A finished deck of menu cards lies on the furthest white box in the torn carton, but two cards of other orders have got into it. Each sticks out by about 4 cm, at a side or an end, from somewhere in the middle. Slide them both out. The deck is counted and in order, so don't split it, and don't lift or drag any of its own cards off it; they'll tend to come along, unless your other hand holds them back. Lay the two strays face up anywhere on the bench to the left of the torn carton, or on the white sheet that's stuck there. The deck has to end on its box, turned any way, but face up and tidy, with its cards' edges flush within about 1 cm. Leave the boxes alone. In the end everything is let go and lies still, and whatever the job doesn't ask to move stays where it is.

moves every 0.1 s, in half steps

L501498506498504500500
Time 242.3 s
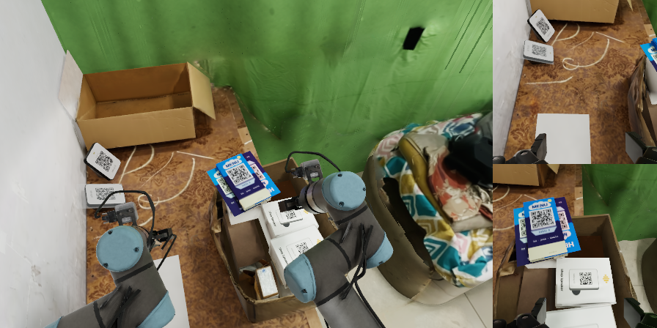C551 R535712388488588546597499525087 L433712361487587547596499527088

L503496523493512503500
L510492549487526505500
L519490584480542508500
L531496619471560512500
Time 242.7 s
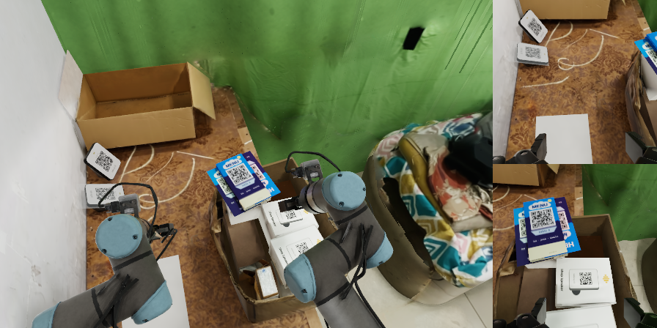C551 R535712388488588546597499525087 L434711366490589544598502518088

L548506656464576515500
L570524687459590518500
L595550711455600519500
L625578726453608520500
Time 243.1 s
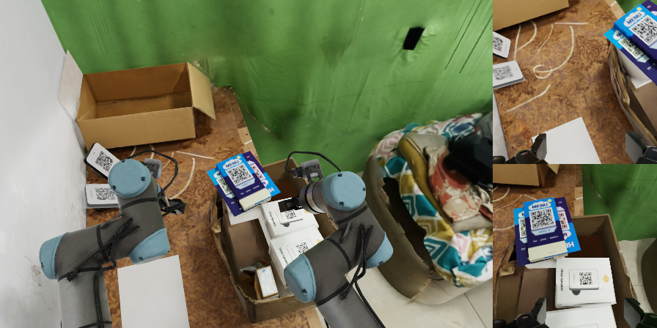C551 R535712388488588546597499525087 L441713387497595531598509482088

L605570674464584517500
L626594673464586515500
L644614667464588515500
L617596628471570512500
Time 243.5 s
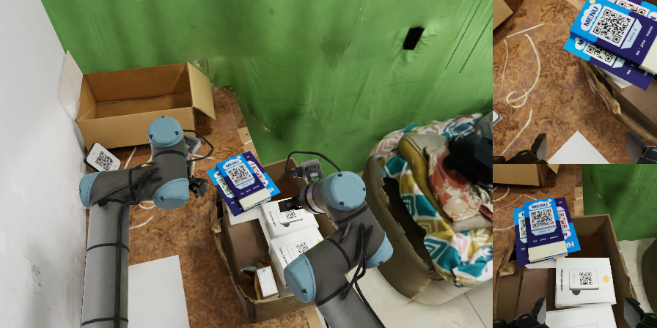C551 R535712388488588546597499525087 L455723409500599516584509446088

L636616628471574512500
L647626616471572512500
L653636607471572510500
L644630591473566511500
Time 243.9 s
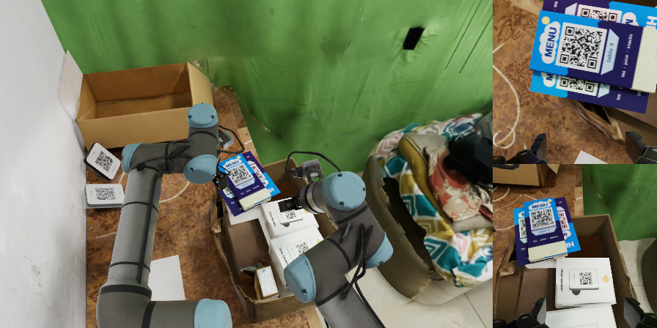C551 R535712388488588546597499525087 L472738424498600504563505423088

L615606566480552508500
L579574542487534505500
L546544524491520502500
L524524511496510501500
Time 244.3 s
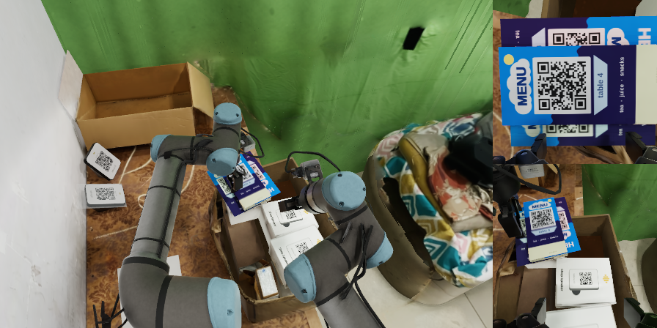C551 R535712388488588546597499525087 L483748430496600498549500413088

L513512507
L505506503
L503504503
hold
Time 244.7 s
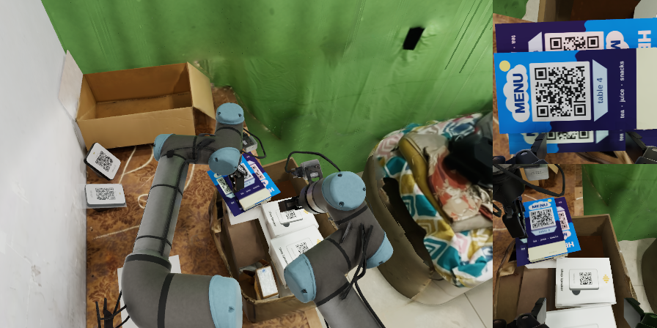C551 R535712388488588546597499525087 L484749430495600497548500412088

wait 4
R504502501500500498500
R517508508500502492500
R538516514500504484500
R563526522496506471500
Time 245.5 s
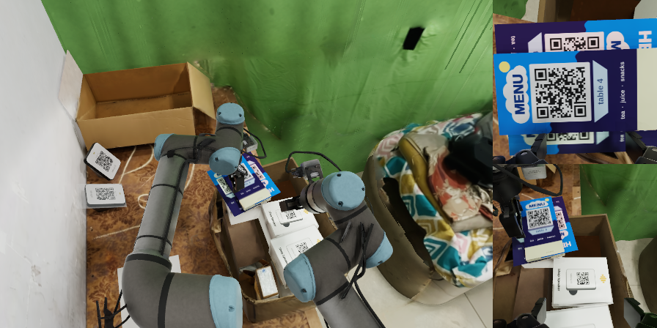C551 R537713389491588546597497525087 L484749431495600497547500412088

R590534530495506458500
R619540536494508445500
R645540540490508434500
R670536539486508423500
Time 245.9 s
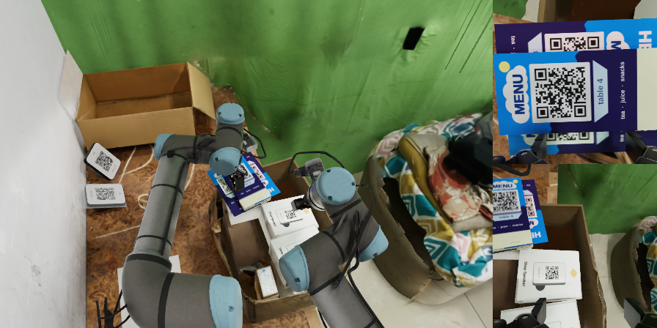C551 R550718393512589544595477522087 L484749431495600497547500412088

R690528538480506414500
R706516533476504405500
R717502529469500397500
R720484525460496391500
